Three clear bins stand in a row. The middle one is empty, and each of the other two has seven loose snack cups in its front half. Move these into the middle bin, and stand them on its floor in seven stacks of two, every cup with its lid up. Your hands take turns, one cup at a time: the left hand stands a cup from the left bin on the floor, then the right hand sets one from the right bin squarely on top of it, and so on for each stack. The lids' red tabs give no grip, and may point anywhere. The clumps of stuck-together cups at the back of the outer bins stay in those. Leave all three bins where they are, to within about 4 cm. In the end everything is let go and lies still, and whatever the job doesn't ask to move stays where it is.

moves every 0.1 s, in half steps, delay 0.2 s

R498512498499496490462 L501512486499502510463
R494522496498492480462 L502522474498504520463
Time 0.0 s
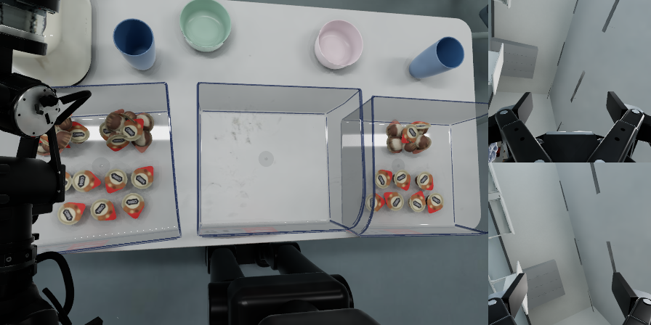C580 R651566333485465593526408469082e648597213 L467561335522466591470409473081e453587212

R495536492495488465474 L503544460497508534475
R491544485494484453493 L506558452495512542493
R494550475491484445500 L504572448492514549500
R493552467491482441500 L507574444493516556500
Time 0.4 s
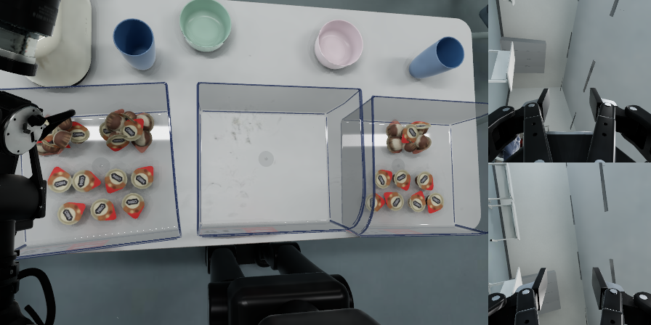C580 R649573331470473591506404473050e652593212 L469569328533473590488404476051e449585207

R494548457491480441500 L505572442493516558500
R496546453489480441500 L503568442493518558500
R496542452489480439500 L501564440493518556500
R496544450487482439500 L499560438491518555500
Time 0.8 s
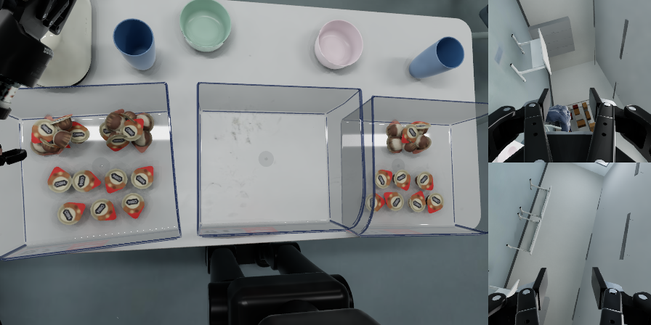C580 R646584322450497586467408478050e660585208 L471584316552496585527406479050e441579199

R495544445487482439500 L500558434491522555500
R495548443487480439500 L500554432493522556500
R495554441487480439500 L498556432494522554500
R493556439487480439500e527442466 L498556430492524553500
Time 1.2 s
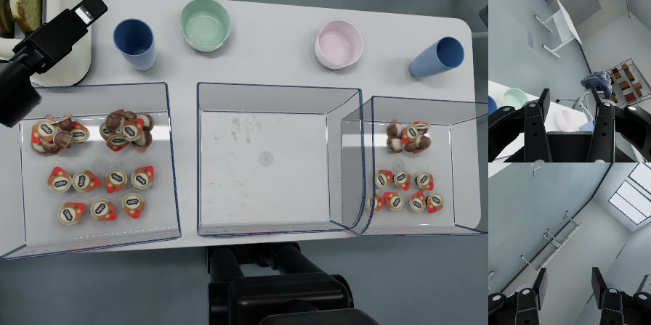C580 R645594311445530578432430479050e667575202 L472597303560524576560423477050e437571193

R493566437485482439500e523442466 L498562432492524553500
R494572433483482438500 L500560432494526554500
R490582427483482442500 L502566434496528552500
R488592425481482444500 L501570436496528550500
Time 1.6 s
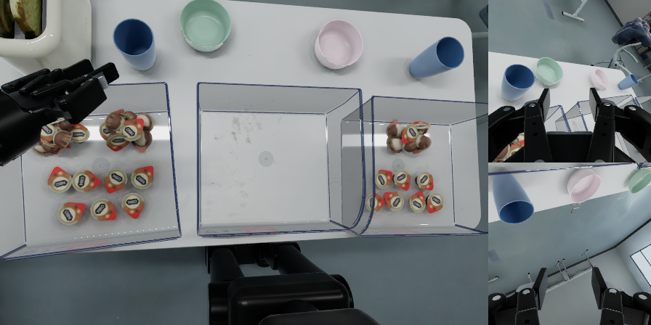C580 R644607299456561566411463474050e671566196 L471611288557553563581451468050e434563187

R489608421480482452500 L503582438496530548500
R487614419479484458500 L503590440496530548500
R489622415481488468500e501502492 L507600442498530544500
R485624414482488478500e500510494 L511606443500532542500
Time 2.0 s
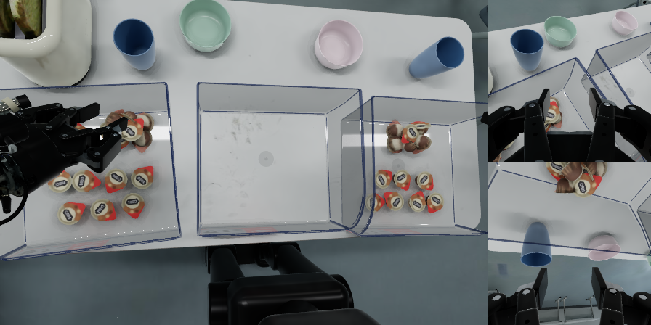C580 R643629283476582552406494466050e672563192 L470628275545574551585482450050e434560185

R496622407483490485500 L513616441501530536500
R496618405487490493500 L515618439505530533500
R504598406488494499500 L509606437506524525500
R508578408490496501500 L509590435505518516500
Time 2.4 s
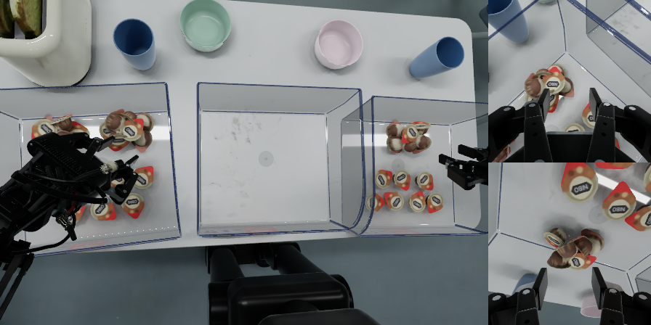C580 R641653265483589541409502459050e673565189 L471651265531584545573510432050e434563185

R512550431494498500500 L504562448503512510500
R508532449494498501500 L506540456501508506500
R506514476 L502518480
R505506490 L505508488
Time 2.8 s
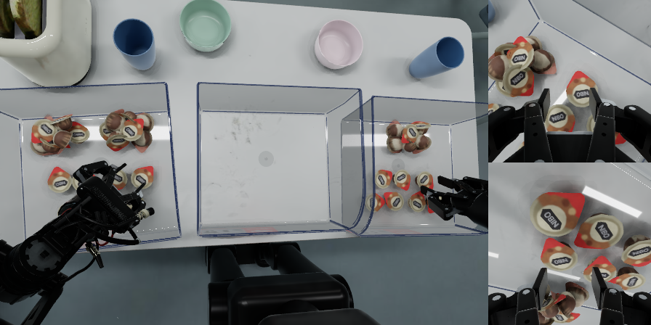C580 R642665251481591537410498457050e673565185 L471664255527585546564519426050e434567184

hold
hold
hold
hold
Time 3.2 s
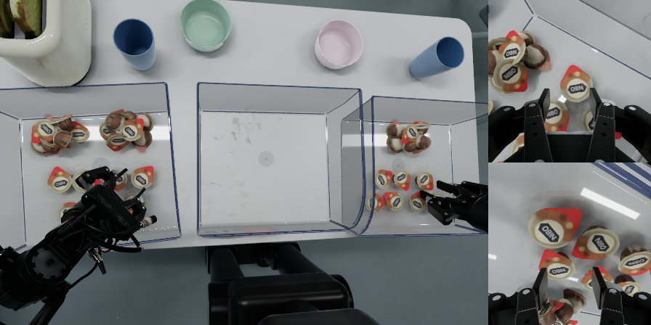C580 R643665250481591536410498457050e673565185 L471665253527585545564519426050e434569184

L519512508
L535522515
L525530514
L505532510
L496526506
L496518504e504502518
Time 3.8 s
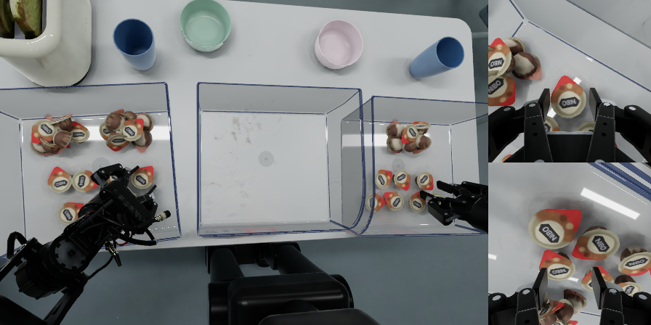C580 R643665250481591536410498457050e673565184 L476671256528585545564519426050e435573186

L498508502500500500474e501492516
L496496506500500500474
L495492508500500500484
L496496504500500500491
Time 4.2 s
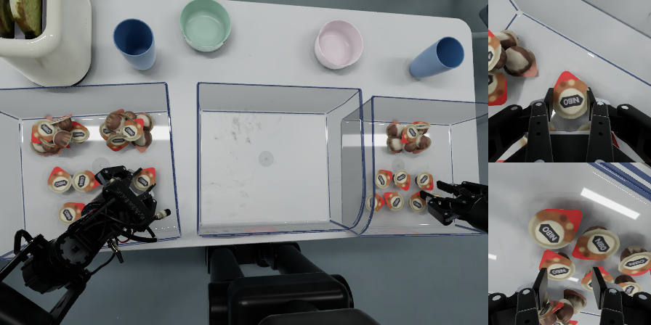C580 R643665250481591536410498457050e673565184 L476673256528585545564518426034e436573188

L495474508500498500491
L495452514500498500491
L498416524500500496490
L498392528499500492490e491430493
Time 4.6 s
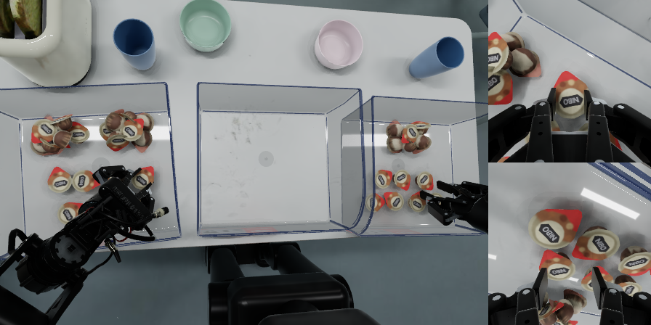C580 R643665250481591536410498457050e673565184 L476669257528585545565518426034e435569188

L505368537499498488490e493426491
L513358537497498486490
L543364544499500484490
L566376548500500482490
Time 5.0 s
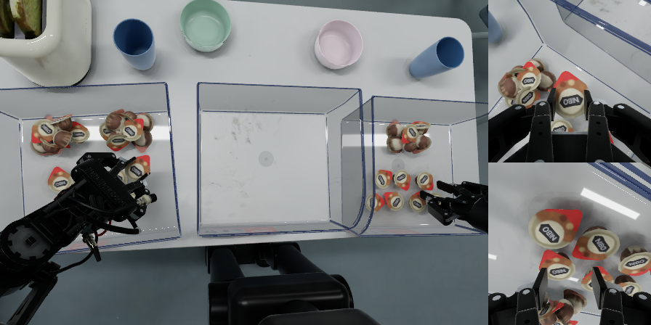C580 R643665250481591536410498457050e673565184 L478645261536584541567508426034e434559187

L604414547501506482490
L626450549503510486490
L643492538503514492490
L643514538504516496490
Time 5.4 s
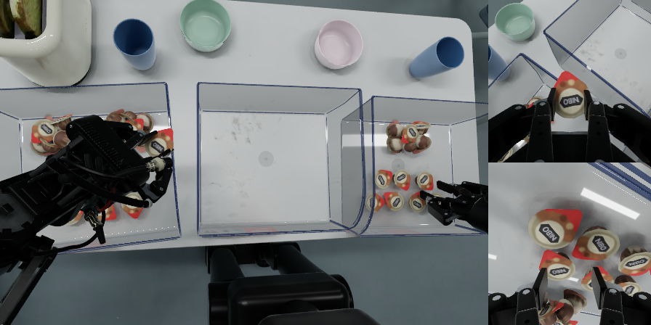C580 R643665250481591536410498457050e673565184 L496627270545580539566499425034e437560194

L642540530504520502490
L632556529507522509490
L627572523507524513490
L619580520507526517490
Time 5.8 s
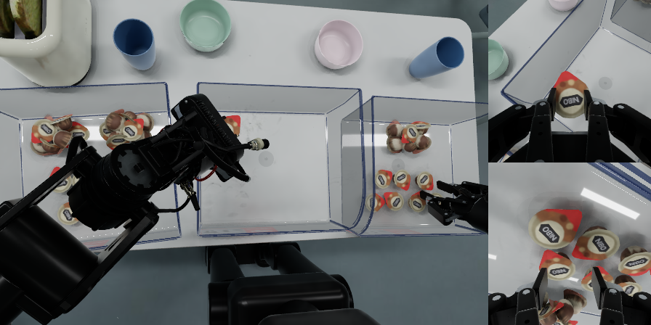C580 R643665250481591536410498457050e673565184 L524635277548579537556505417034e448572212

L609592515506524519490e602532573
L603600511507522517490e609530559
L584594507507516515490
L570584504503508510490
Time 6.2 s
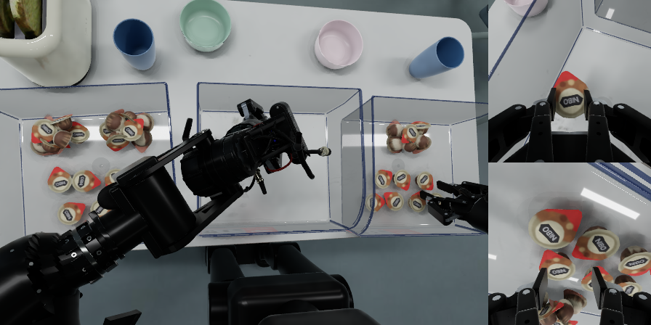C580 R643665250481591536410498457050e673565184 L546655281544583533540515409034e466581226

L548560502
L532544501
L514520503
L502508498
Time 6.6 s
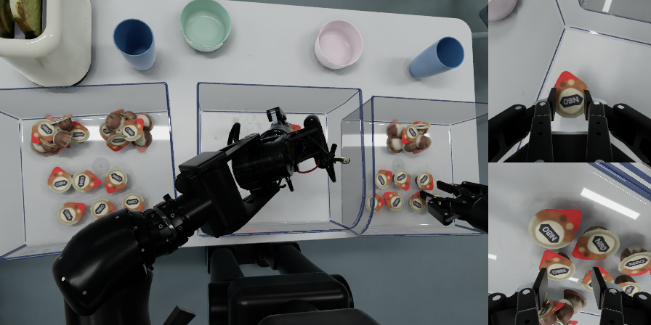C580 R643665250481591536410498457050e673565184 L557667282541585533536519408034e480586230

hold
hold
R504510524 L503516506
R508522547 L509530513
R501528538 L505528506
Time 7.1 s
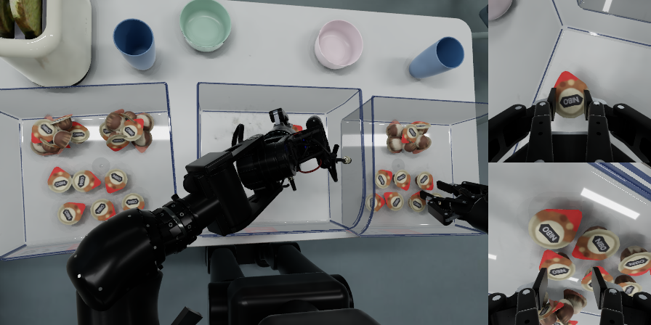C580 R644666251481592535410498457050e673567185 L558669282542585533536519408034e483588230

R497534516 L502516502
R496528504 L500508500500502500517
R496518504 L500502500500502500517
R496506504502500500473 L498498500500500500512e501488506
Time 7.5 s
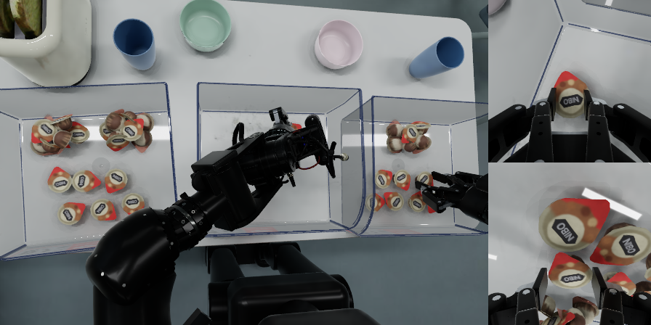C580 R645672256481592536410498457050e671573188 L559673283542585533535519408038e486589230

R496500502500500500473 L498496502e499486508
R498498500500500500484 L484480503
R498496502500500500491 L474468500
R496474506500500502491 L454446496
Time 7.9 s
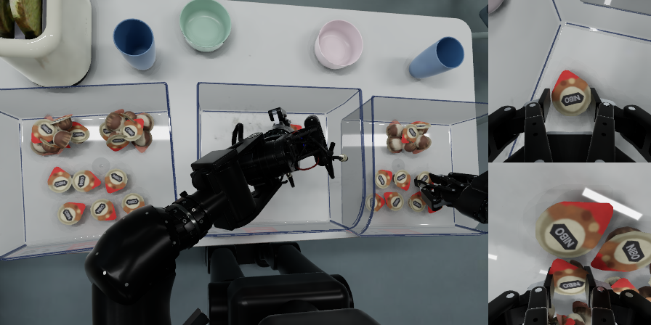C580 R644673256481591536410499457034e671573188 L558672282542585532535518408050e483587230

R493452511500502502491 L440428493500496500500
R476424524501504508490 L426410492500494500500
R457406529501504514490 L421400489500494498500
R433398533502508524490 L413400487500492498500
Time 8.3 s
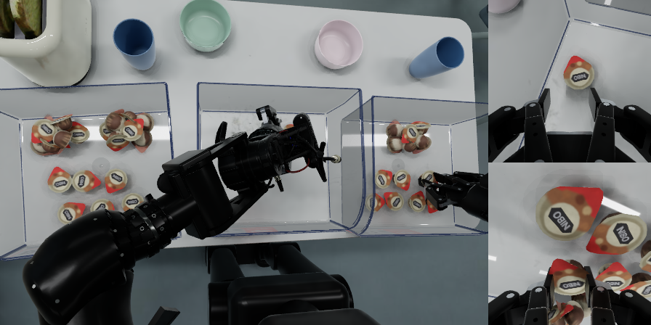C580 R642665258479591535409495459033e672569188 L546659280541585532537517409050e470579228

R413398533503512536490 L407406482498492500500
R405410532502514542490 L402414478498492500500
R405420532502516546490 L396420477500490500500
R399428534502514550490 L388436473500488500500
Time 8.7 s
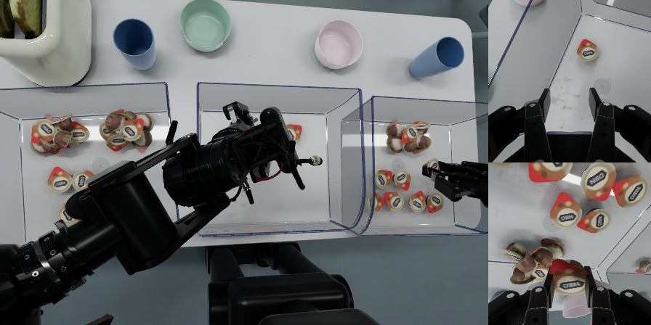C580 R625645264460583538410472467033e673565188 L528640275540585533542515410050e453567220

R393432535502514550490 L382448470498490502500e441430417
R384440541504510543490 L376468468498490504500e451436414
R376444544507506535490 L372478469500490504500
R370456547509498517490 L372500465500492504500
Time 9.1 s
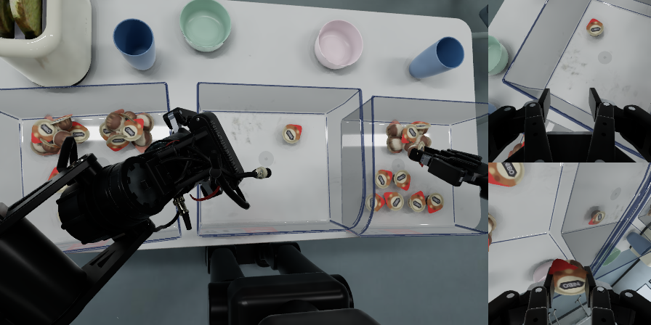C580 R604631271439565545421443476033e670571192 L505630269538586534548514413050e441555204

R367468549510488499490 L372518465500492506500
R370494545510476481490 L375542463497492508500
R382518542509470465490 L380554466497494508500
R401540530508468454490 L389572465497496508500
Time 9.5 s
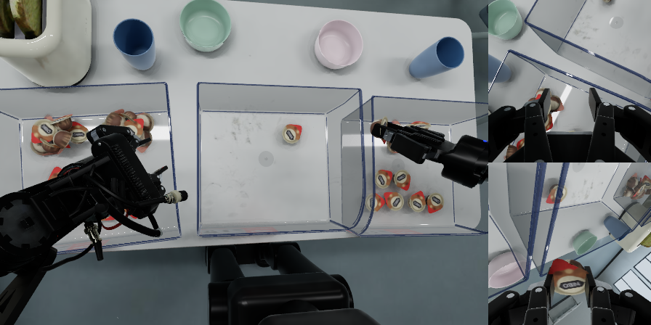C580 R579627281436563544423445468033e660582207 L480633262533587536550516415050e435549190

R416552519506468450490 L395582465498496506500
R431566508504468448490e402472590 L403592464498496506500
R436570501504468448490e397464580 L408598466497496508500
R446570496504472456490 L425588466
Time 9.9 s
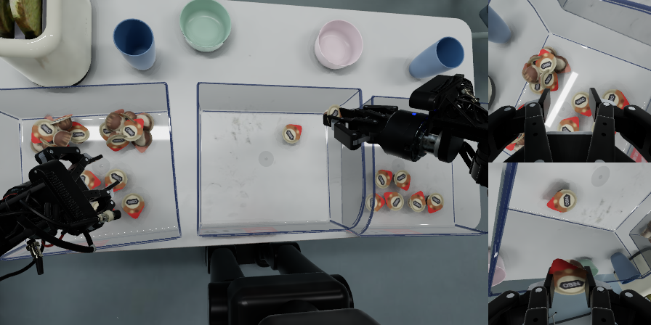C580 R562639285454582534418476448033e641584227 L459648256529588537550518416050e434551186

R445568489503478466490 L434576468
R457554486502488480490 L450554478
R465538485501494492490e456486516 L463538483
R484518495e479480512 L483518493
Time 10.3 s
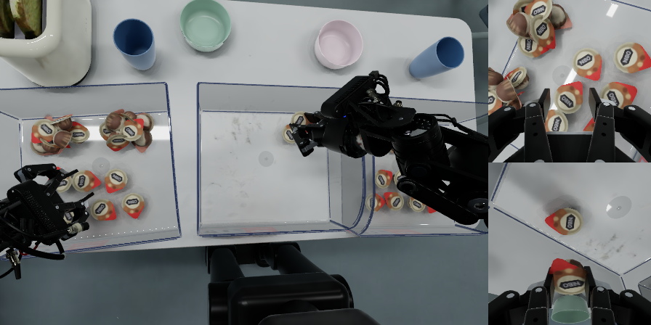C580 R552653284471591530423497436033e625582236 L446663250527589536551518416050e434556189

L493506493
L500500500
hold
hold
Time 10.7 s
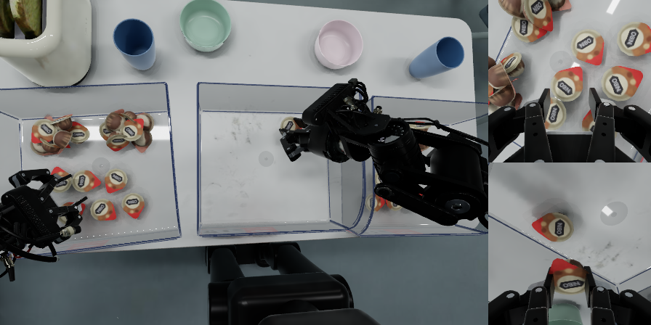C580 R551655283472591530424498435033e622581237 L444665250527590536551518416050e435559191

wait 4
R524528500 L505506506
R546554502 L511514515
R542558498 L512516519
R518546498e498500500 L510514521
R504530498e490494505 L505522516
R504518500 L501530514
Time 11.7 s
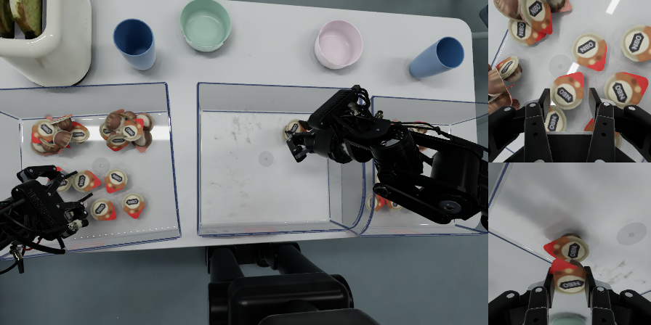C580 R556665283472591530424498435033e624583236 L446669252527590535551518416050e435561193

R500508500500500500517 L500528506
R500504498498500500517 L498520502
R500500500498500500512 L498508502502500502474e505498514
R500498500 L498500500502500502474e503492512
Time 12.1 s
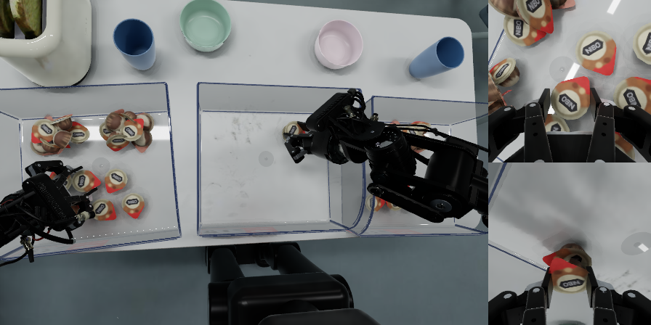C580 R557668283472591530424498435047e623582237 L446673254527590535551518416050e437564196

R496478500500498500500 L504494504500502500485
R496460502502496500500 L502494504500502498490
R496432504508490501500 L508478505502500500490
R496416500510482501500 L517460507502500500490
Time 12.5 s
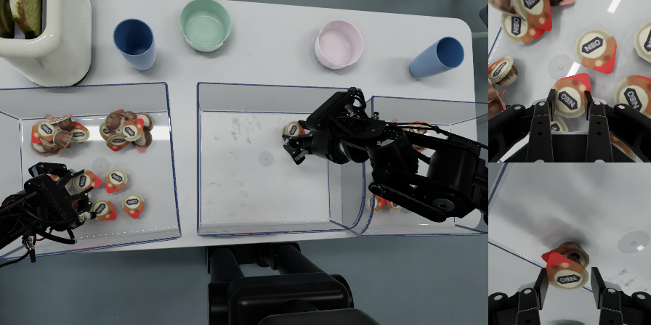C580 R556664283472591530425499434049e624579237 L446673254527590535550518416035e437563196

R503404488516472501500e546426506 L535428515
R516400479520466502500e558416499 L543406520502504498490
R541410469520464500500 L560388527506506497490
R555418466518462500500 L568382530508506497490
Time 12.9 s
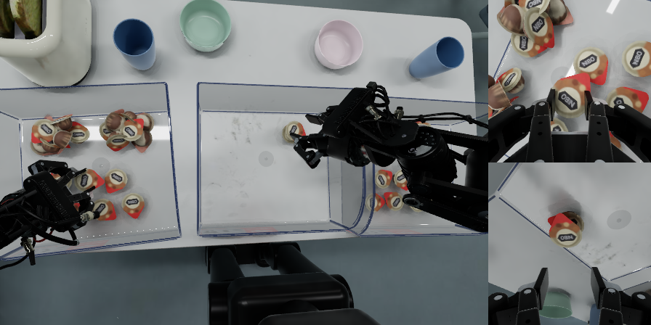C580 R556645280465588533439506421049e633568237 L452661255527590534550517415035e436556193

R571436464514466501500 L585386535508508497490
R581448467512470503500 L593396538508508497490
R593466464506476502500 L611412539508510495490
R599474466504482502500 L617426540506510497490
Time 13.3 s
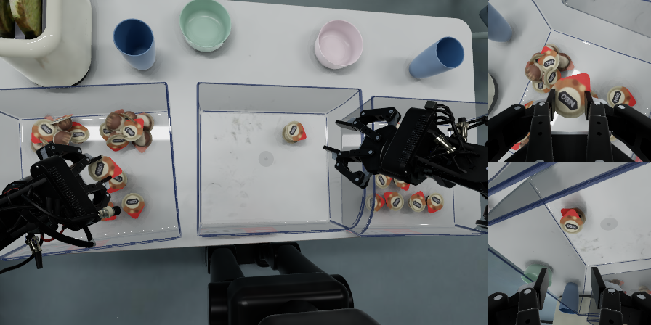C580 R569631273455583532463515409049e649555228 L468640261530588536547519414035e435548189

R607492467500488502500 L627446541504512498490
R609506467494492503500 L633460543504512498490
R607532467490498505500 L637482542502510498490
R605548471490504505500 L637500540502510500490
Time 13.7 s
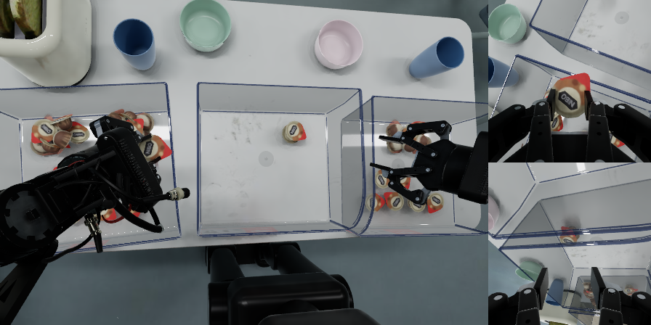C580 R589628265449582526475514404049e663548213 L492629269533587536543520412035e439549199

R593570468486508505500 L631524537500510502490
R583584471486510505500 L628542535500508504490e580530601
R569598470486508503500 L614568530498506504490e587540592
R559604469488508503500 L602584525496506504490
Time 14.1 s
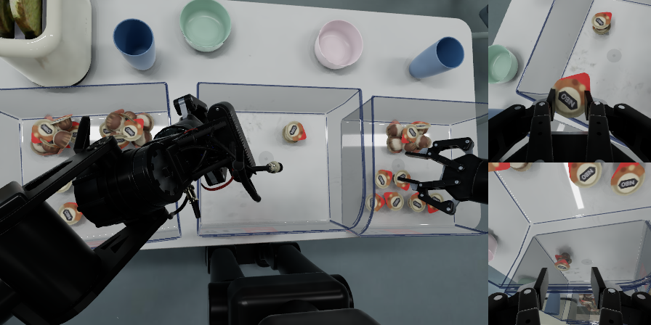C580 R608641260446582521471506404049e667550206 L518633277534587535539521410035e450555217

R545594472490504503500 L585604519496504504490
R540584475492504501500 L575618512496502504490
R527560484 L556612507
R521542486 L544598504
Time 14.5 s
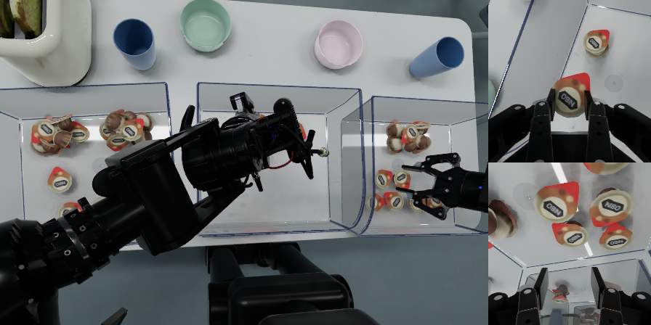C580 R618660255445582518467499405049e667557207 L536653282532589532536520409035e467566230

R510518495 L528572504
R504508496 L520550502
L510524501
L502508498
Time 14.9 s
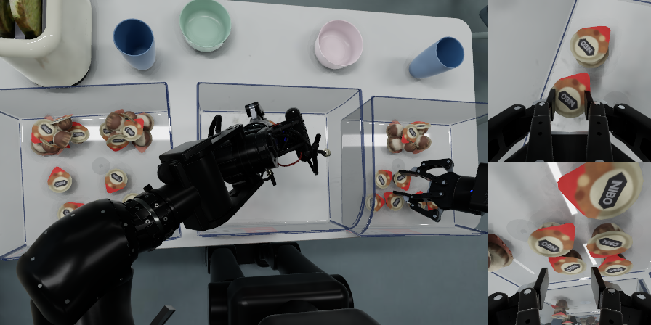C580 R621665254446582518467498406049e666561209 L543668283532589532536519409035e477576233

hold
hold
R475512510 L498514502498502500490
R452522520 L498530500
R461530515 L496526500
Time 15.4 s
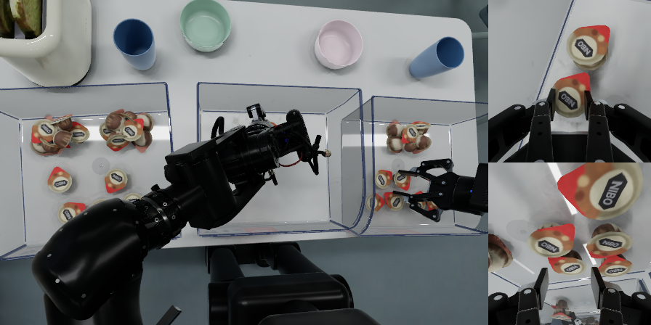C580 R619666255446582518467498406049e666562210 L544670283533589530535519408035e479578233

R485536507 L498516496
R498530502 L500506500502500500516
R498520500 L500502500500500500516
R500508500500500500475 L502498498500500500511
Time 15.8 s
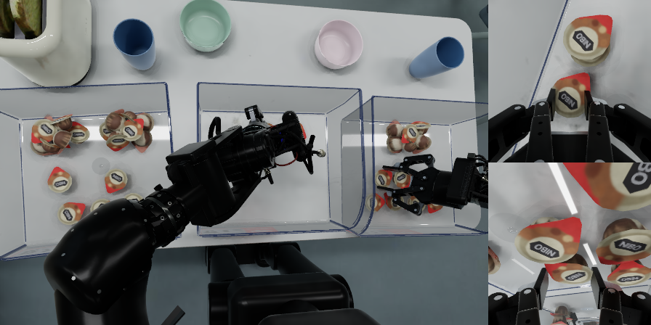C580 R614672257445582517467498406049e663567214 L543673282532590530535519408043e480580233

R500500500500500500475 L502496500
R500498500500500500485 L492476497
R500496500500500500489 L482456497
R498474502500500500489 L470426496500498496500
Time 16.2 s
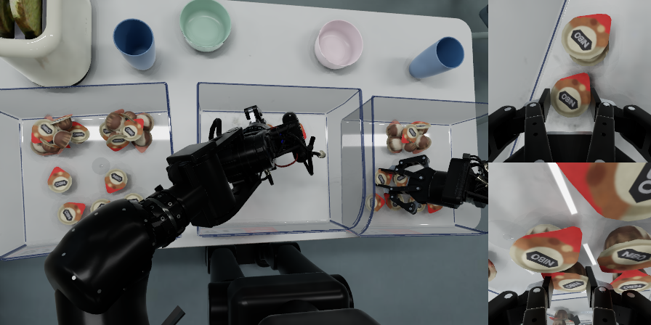C580 R614673257445582517467498406036e663567214 L543672281532590530535518408049e478578232

R496454506500500500489 L461404491501498492500
R489422513502502502490 L445384489501494488500
R485398517 L435378485499492484500
R472378522503504506490 L417386479498486482500
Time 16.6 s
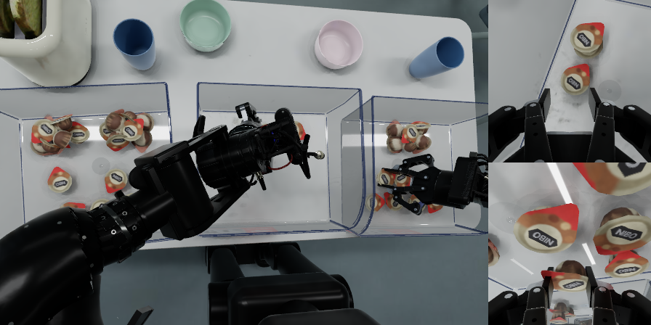C580 R613664257445582517467497406036e664562212 L535654279537588530538515409049e465568228

R462368525505504508490 L406396474496482480500
R443374531505504508490 L392418469496474480500
R427384538505506508490 L380434466494468481500
R404410542503506506490 L371466455491462483500
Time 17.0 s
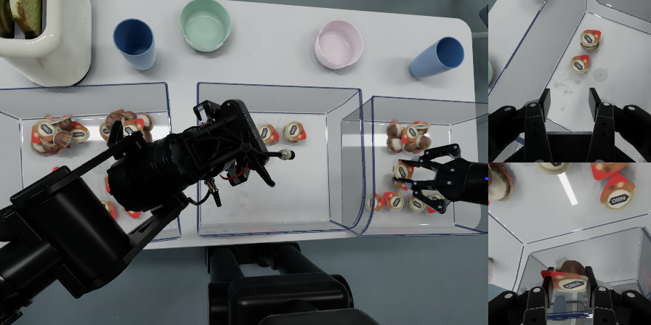C580 R605640262442579520464497407036e666552208 L517633273546583532551505414049e447556213

R390432547502506502490 L369484457491456485500
R376466546502504500490 L370516451491452489500
R370490547502506498490 L376534451493448493500
R374524540498506496490 L386562446490446495500
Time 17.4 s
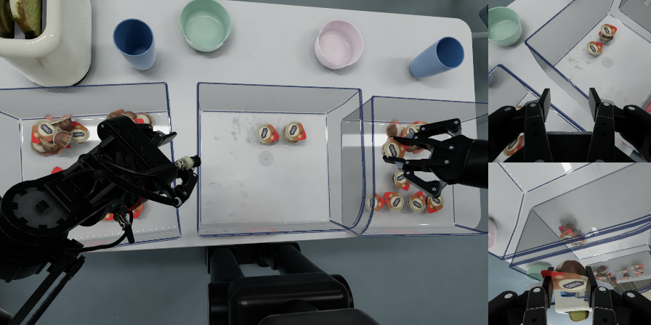C580 R583626272441577525458497409036e660550217 L492629265545579542574494433049e436549192

R378544538499504494490 L398578447492446497500
R395576529497504492490 L414600445492450499500
R406594522497504492490 L430612444494454500500
R431600512497504494490 L450610448494468500500
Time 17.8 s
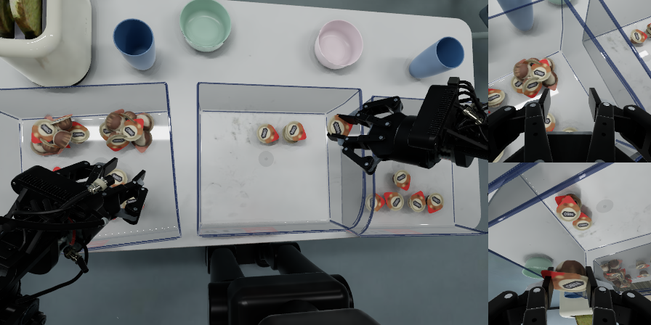C580 R559634281446580528453499412036e643558232 L471643257528580553594489466049e434548182

R447594506 L462602451494480501500
R470570503 L473572466498488502500
R480548498 L482552470
R490522501 L491526485
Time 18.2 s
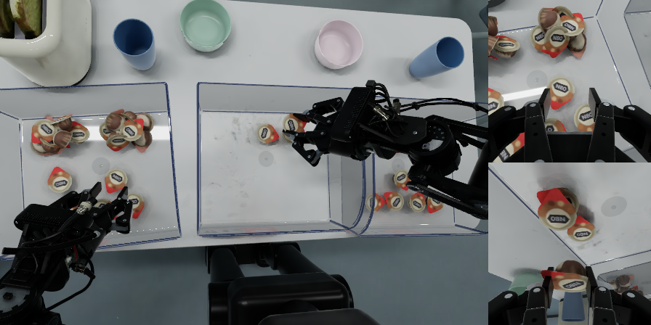C580 R548653283449581527451499413036e629569239 L462662249518581556598489484049e434554185

R496508498 L499510492
hold
hold
R478526498 L500506520
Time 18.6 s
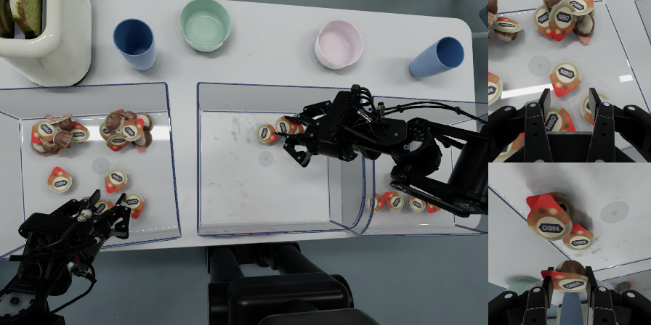C580 R547655283449582527451499413036e625573239 L461665247518581556598489484049e434558187

R456552496 L501512540
R467556491 L500510548
R488544495 L502510544
R500530500 L501522530
R500520498 L505532516
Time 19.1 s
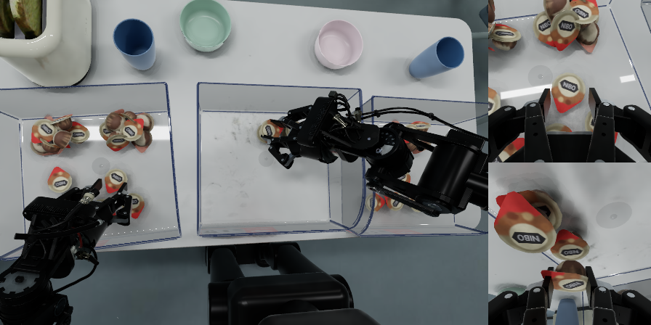C580 R541665283449581528451499413036e619578239 L461668254518581556598489484049e435561191

R498508498498500498515 L504530504
R500504498498500498515 L502522498
R500498500500500500510 L500508498498500500475
R500496502 L500500498498500500475
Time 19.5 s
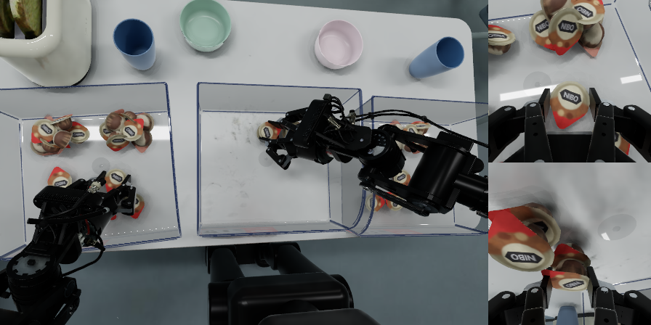C580 R541667282450582527451498413048e618580238 L462673256518581556598489484045e436565194

R510482499 L500496502500500500485
R520470496 L500496502500500500492
R537450491498498500500 L505476506500500500492
R548434484 L513454511500500498492
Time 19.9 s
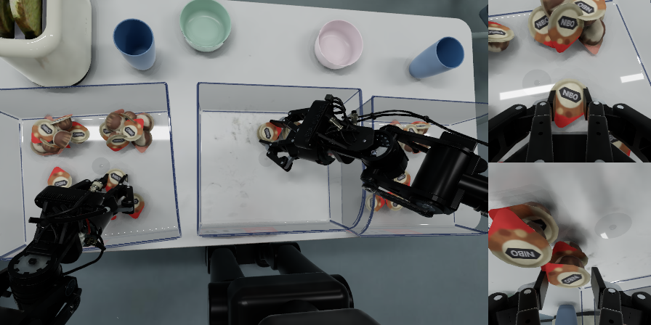C580 R543665281449582527451498413049e622577238 L462673256518581555598489484033e436564193

R556418481496496500500e575448490 L524420522502504496490
R560410473494492498500 L528398526502508496490
R564406473494490498500 L540378531502512494490
R569408470492490497500 L548368530503518492490
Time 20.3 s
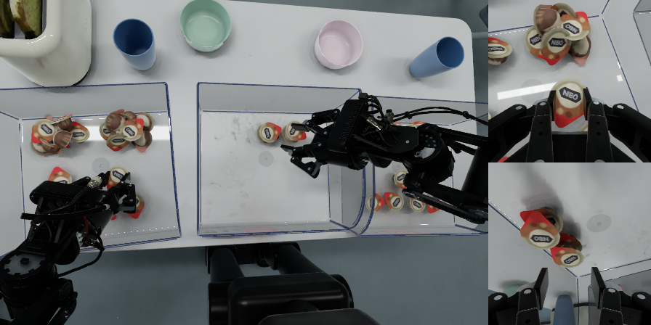C580 R553650276449584521455495411049e634567237 L466660258521582554597487481033e435557190

R577420466490490495500 L568372530505522490490
R583428463491490493500 L582382529505524492490
R594448460491494489500 L608408523505528492490
R600462458491496489500 L625428522507530493490
